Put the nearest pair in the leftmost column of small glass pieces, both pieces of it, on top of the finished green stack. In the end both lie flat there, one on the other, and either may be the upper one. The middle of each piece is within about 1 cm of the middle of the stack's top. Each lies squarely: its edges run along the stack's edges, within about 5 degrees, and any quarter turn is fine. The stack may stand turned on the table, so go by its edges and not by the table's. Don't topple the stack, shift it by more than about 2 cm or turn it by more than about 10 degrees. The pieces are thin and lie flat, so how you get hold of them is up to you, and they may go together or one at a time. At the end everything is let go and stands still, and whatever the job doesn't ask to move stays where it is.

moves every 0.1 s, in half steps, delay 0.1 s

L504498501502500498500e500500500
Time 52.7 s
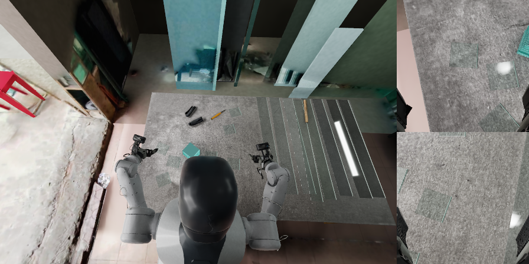C562 R594779362483559579598499522121e583773243 L419775370524558578595501470121e429770254

L513490506505500493500e500500498
L528480509509502484500e499500494
L541468513514502477500e499500492
L547458516517502471500e498500490
L554448517520502464500e496500489
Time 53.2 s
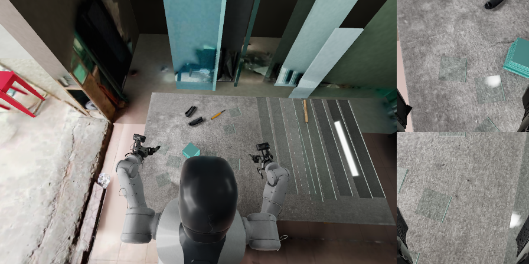C562 R594779362483559579598499522121e583773243 L427768373533545583594489469121e429770252

L552438518521500458500e495498485
L547432514520496452500e495498483
L539428512521494446500e497498480
L526428510521492442500e496498478
L510434509516486438500e496498476
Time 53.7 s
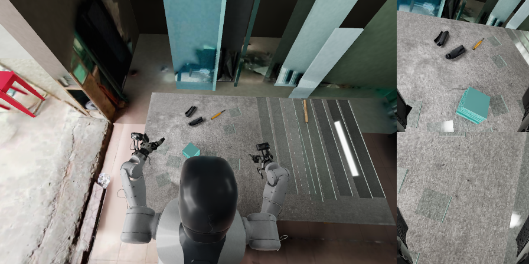C562 R594779362483559579598499522121e583773243 L437750377541512590584457467121e428770249

L491446508512482437500e496496476
L476462504507480434500e496496474
L460484505499476433500e496496474
L452510504491472437500e496494474
L447536501485470438500e493494473
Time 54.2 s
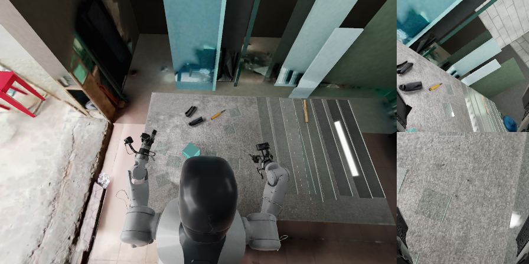C562 R594779362483559579598499522121e583773243 L429739380519486597550416478121e427769243

L446566495480470441500e495494472
L451594486471468446500e495494472
L459618476463468449500e495492472
L474630466460472454500e495492472
L486640454455474461500e496492474
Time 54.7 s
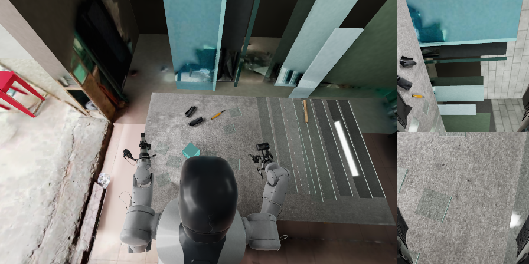C562 R594779362483559579598499522121e583773243 L415760377485509598503401510121e426768236

L500644441450478468500e496492476
L515638431449482472500e496492476
L521630421450486478500e494492479
L528618414451490484500e496492478
L532606411453494488500e497492480
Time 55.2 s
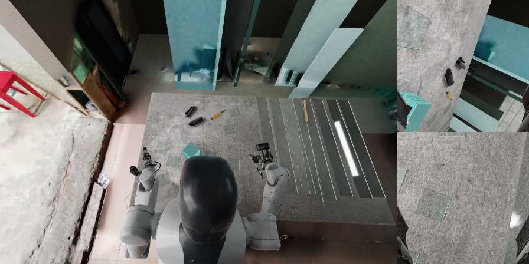C562 R594779362483559579598499522121e583773243 L416796360476556579473418550121e425766231

L534590413458498489500e497492482
L533576417460500493500e497492484
L528562424465502496500e498494486
L526548437471504497500e498494488
L520536448477504498500e498494490
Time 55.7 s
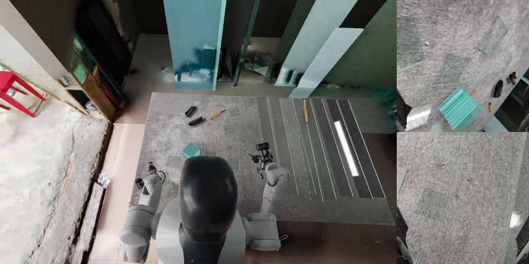C562 R594779362483559579598499522121e583773243 L423817339480582553467443575121e424764227

L516524461485502496500e499496492
L510512476491502497500e499496494
L504504489e498498498
hold
hold
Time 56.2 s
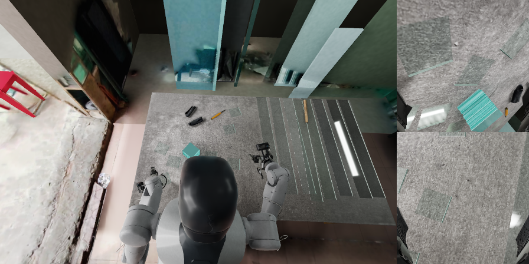C562 R594779362483559579598499522121e583773243 L426821332482587545467451581121e424764226

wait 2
L500510522
L498518547
L497528578498500500500
L496536598e468520609
L497546602498500498500e459510615
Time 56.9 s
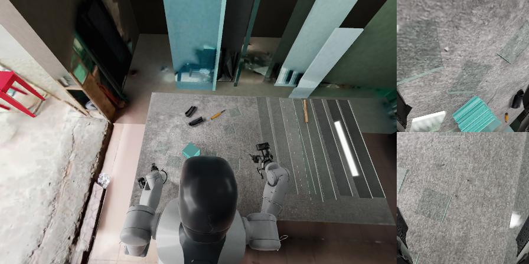C562 R594779362483559579598499522121e583773243 L426827345483588544466453582121e423767238

L490554597
L498554571
L499550545498500500500
L499536518e485494533
L500520510e481492519
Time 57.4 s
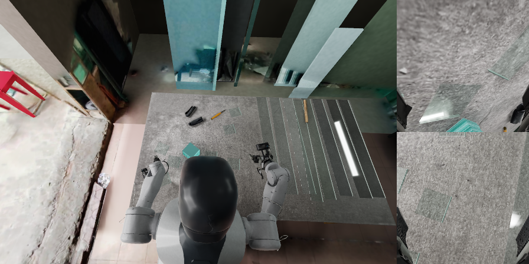C562 R594779362483559579598499522121e583773243 L425840360483589542466455583121e419768256

L497508505
hold
hold
hold
hold
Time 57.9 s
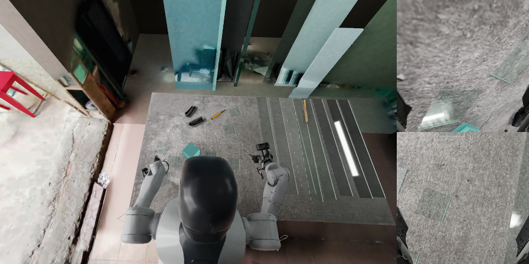C562 R594779362483559579598499522121e583773243 L424841360483589542467454583121e417767258

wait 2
L502504498
L502508498
L503508491
L504504489
L513502484500508500500e482494489
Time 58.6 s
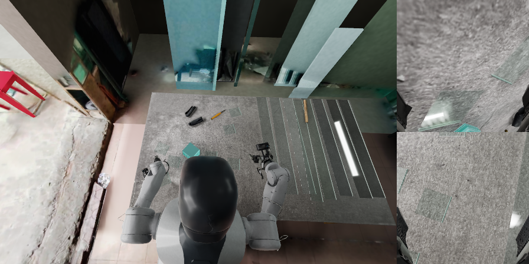C562 R594779362483559579598499522121e583773243 L425842360483589542467454583121e416767257

L521502478500512500500e475492486
L529502469500522500500
L540502461498528500500
L539504453498530500500
L537502453500528500500
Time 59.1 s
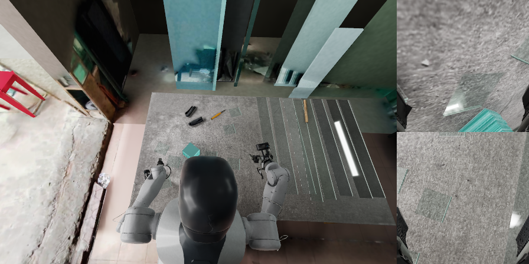C562 R594779362483559579598499522121e583773243 L432842354490589545481454587121e411765253

L530502448498526502500
L529502446498526500500
L525502443498524500500e456472479
L519502442498520500500e458470479
L518502440498520500500
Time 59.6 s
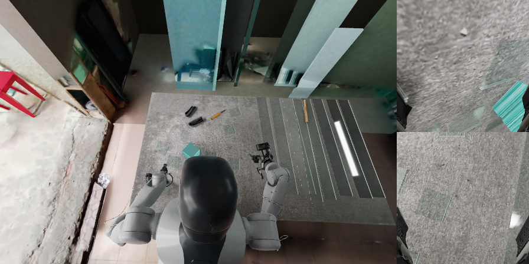C562 R594779362483559579598499522121e583773243 L440841340501589546502454589121e401759246

L514502439500518500500
L510502437500514500500
L507504436498514502500
L504504439498512500500
L502502439498510500500
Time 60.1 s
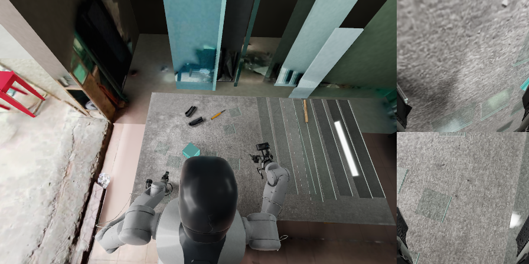C562 R594779362483559579598499522121e583773243 L442841328507589546513454588121e394753241

L497502438498508500500
L497502436498506500500
L493502436
L491502437
L491502445
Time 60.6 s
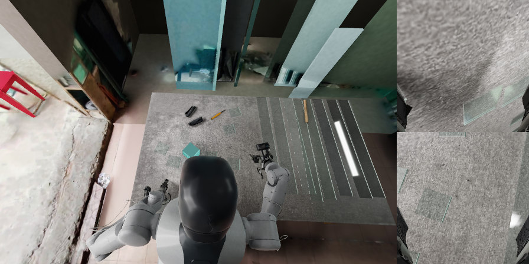C562 R594779362483559579598499522121e583773243 L441841312509589545517454587121e388745234

L490502451
L490502463
L491502471
L493502481
L495502485500498500500
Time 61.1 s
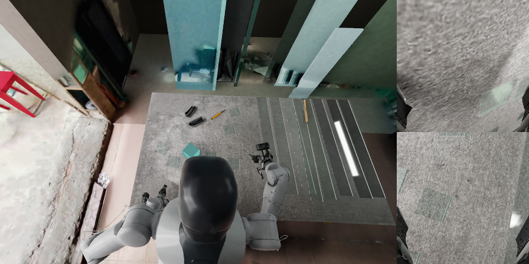C562 R594779362483559579598499522121e583773243 L440841304509589545517454587121e386740231

L496502490
L497502492
L497490496
L498478498
L495462495502500502500
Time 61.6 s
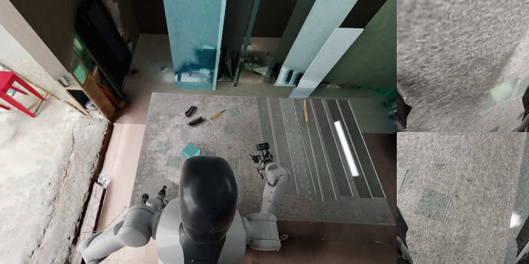C562 R594779362483559579598499522121e583773243 L439840303509589545516454587121e385738230

L494454487506500501500
L484450456516500497500
L472448432524500496500
L461464389530502495500
L456474372535502494500
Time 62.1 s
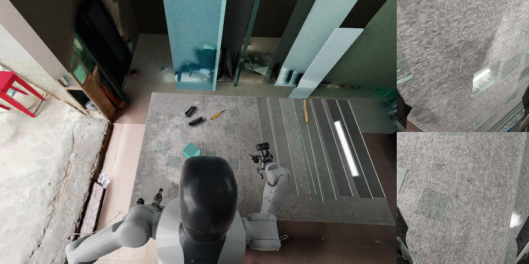C562 R594779362483559579598499522121e583773243 L434826294512576564513435575121e380724225

L450500350532502495500
L451512354532502495500
L458530373524500498500e553514420
L466540394518500499500e561530427
L475538435510498500500
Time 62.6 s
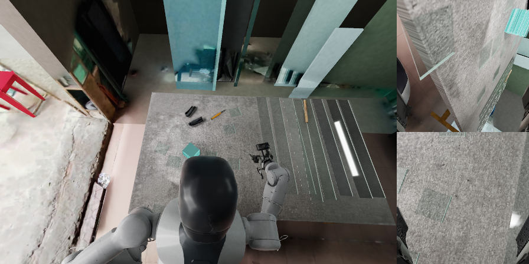C562 R594779362483559579598499522121e583773243 L424827263517554583510416553121e384719213

L483538462
L496518489
L501506494
hold
hold
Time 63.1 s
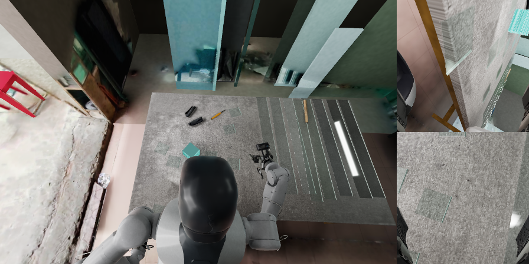C562 R594779362483559579598499522121e583773243 L422832258516553583510415552121e390724208

hold
hold
L509518503504502499460
L517534505508504499460
L528554522512506498460
L532566535512506498460
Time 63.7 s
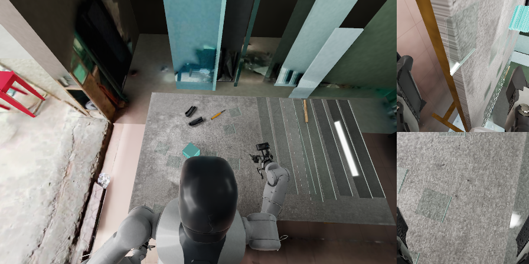C562 R594779362483559579598499522121e583773243 L425837259518550585511413549084e393729208

L528554546508504499462
L520536547506502499477
L510520535504500499491e521524503
L506510523e517512495
L498504513
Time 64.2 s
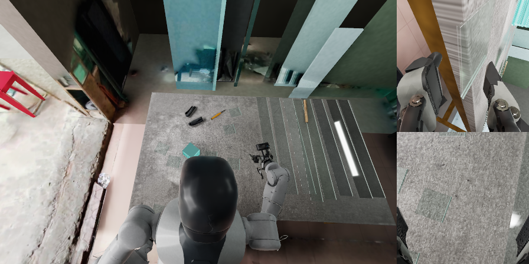C562 R594779362483559579598499522121e583773243 L431846268521545587511411544040e401741210

L497502505
hold
hold
hold
L498500500500500500460
L498500500500500500460
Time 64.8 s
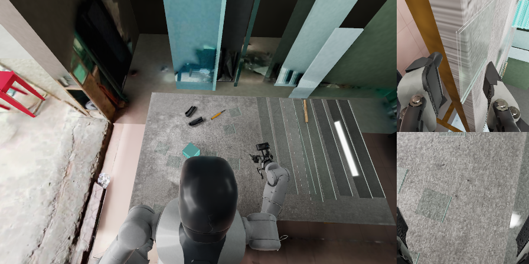C562 R594779362483559579598499522121e583773243 L431847269521545587510411544033e402742210

L498500500500500500474
L498502500498500502490
L498502500498500502491
L497502496498500500491
L497502496
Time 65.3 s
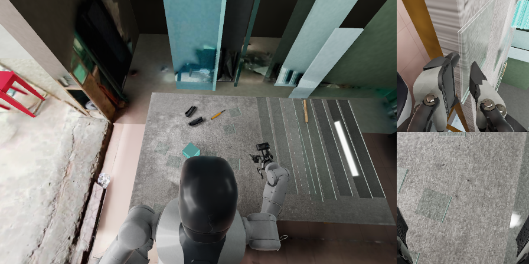C562 R594779362483559579598499522121e583773243 L431847269521545587511411543010e402741210

L499502496
L499502496
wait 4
L502492498
L502484498
L502468500
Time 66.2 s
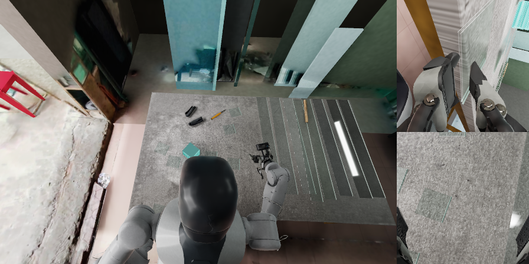C562 R594779362483559579598499522121e583773243 L430846269520546586511411545010e401740209

L501452506
L505436532504502499492
L512426557504504499493e465450496
L523418598504510497494e457454511
L530416619504512497495
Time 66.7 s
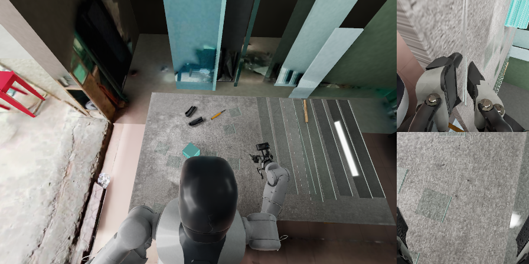C562 R594779362483559579598499522121e583773243 L431835274522549585513413547005e394731209

L538418638506514497500
L546426636504516497500
L549432644506518497496
L551436647506520497496
L552440649506520499496
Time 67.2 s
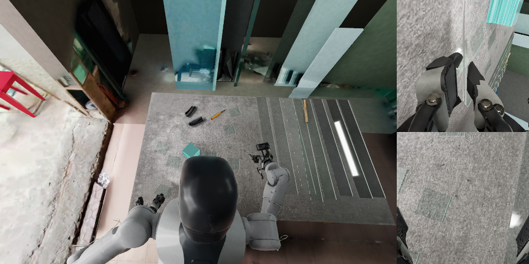C562 R594779362483559579598499522121e583773243 L440821304532552579520415548005e384728220

L554442651506520499496
L556446651506518497496
L558448650506518497496
L564452647506518497496
L566456647506518499496
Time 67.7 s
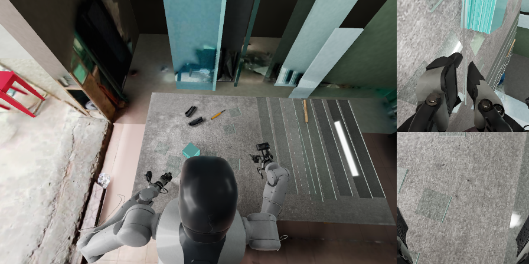C562 R594779362483559579598499522121e583773243 L453814338545555571529416547005e384740237

L572462646506518499496
L573466646506518497496
L574476623506514497496
L568484604506512499496
L560494567504508497496
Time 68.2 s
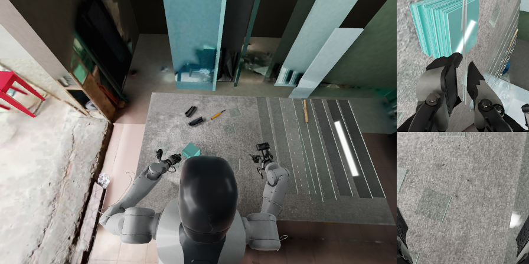C562 R594779362483559579598499522121e583773243 L469811368554556563536417543005e395755261

L547494547506504497496
L528494522
L514488510
L505484507
L505484507
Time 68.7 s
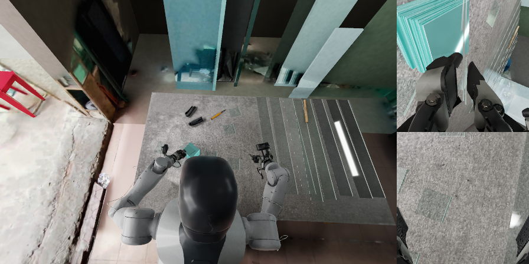C562 R594779362483559579598499522121e583773243 L475812375555556562537417542005e402758269

L505486507
L507486507
L505488505
L503492504
L503494504
hold
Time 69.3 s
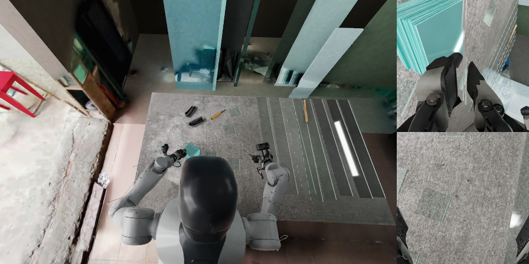C562 R594779362483559579598499522121e583773243 L476811376556554563536416540005e402758269

hold
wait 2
L510510500500500500506
L519520503
L518536499
L512546498
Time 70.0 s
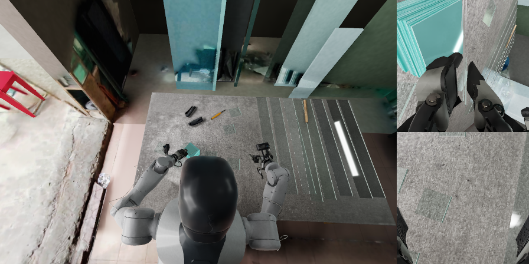C562 R594779362483559579598499522121e583773243 L479813377556553563536415540005e404759270

L506544497
L501540496
L499534494
L499528492
L499520492496500503506
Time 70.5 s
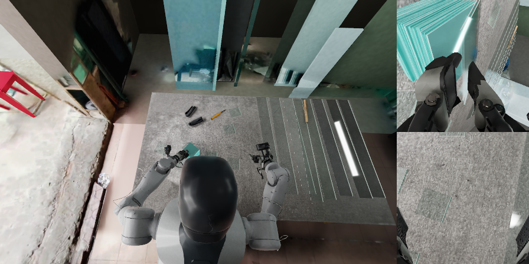C562 R594779362483559579598499522121e583773243 L480820377556553564535415539006e407761271

L499516492
L499514492
L499512492
L499512492
L499510494
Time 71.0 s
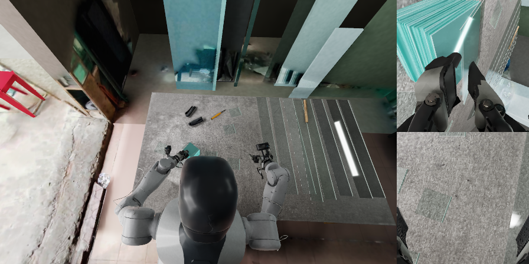C562 R594779362483559579598499522121e583773243 L480820377556553563536415540007e408761272

L499508494
L497506496
L500504498
hold
hold
L498502498495500505514
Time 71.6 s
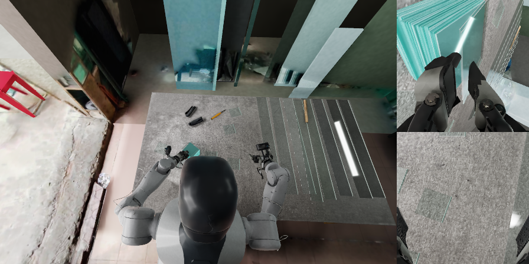C562 R594779362483559579598499522121e583773243 L480821377556554563536416540007e408761272

L498500498490500510508
L501486504488502512500
L498490502484500515500
L494488499488500512500
L495482495493500507500
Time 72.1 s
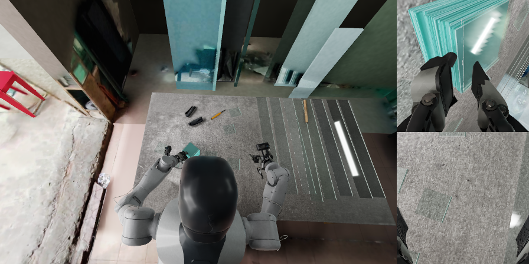C562 R594779362483559579598499522121e583773243 L478824374548570553547428552015e406759274

L488472492
L484462491
L480442489
L482422491
L489398498506500497500
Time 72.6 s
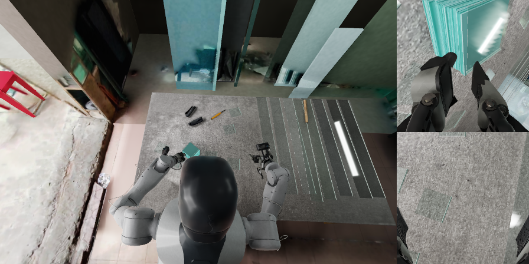C562 R594779362483559579598499522121e583773243 L474817369546572551548431554015e402757272

L492386501
L497400509506500497500
L500422510506500497500e478478514
L502454510e484482513
L502474510
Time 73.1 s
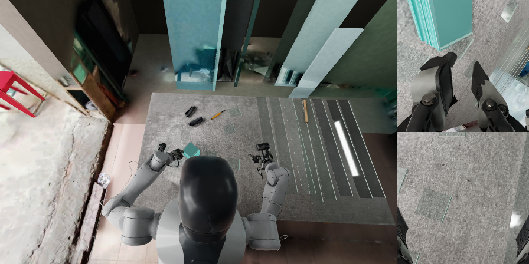C562 R594779362483559579598499522121e583773243 L472797369546572552548430553015e396753271

L505486505
L503486506
L503486508
L503490506
L503492504
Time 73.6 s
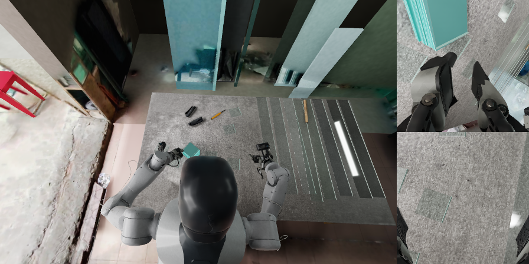C562 R594779362483559579598499522121e583773243 L472797369547571553548430553015e395752271

L500496502
hold
hold
hold
hold
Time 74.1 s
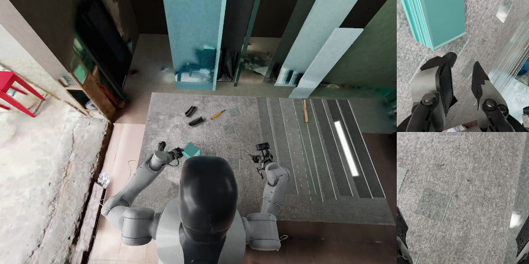C562 R594779362483559579598499522121e583773243 L472796369547571553547429553015e395752272

hold
hold
hold
hold
hold
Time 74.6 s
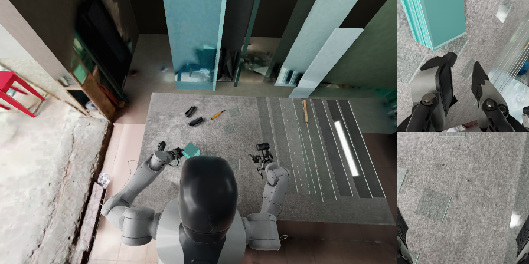C562 R594779362483559579598499522121e583773243 L472796369547571553547429552015e395752272

hold
hold
hold
hold
hold
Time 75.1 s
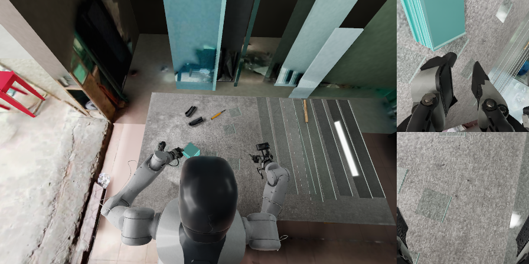C562 R594779362483559579598499522121e583773243 L472796369547571553547429552015e395752272

done
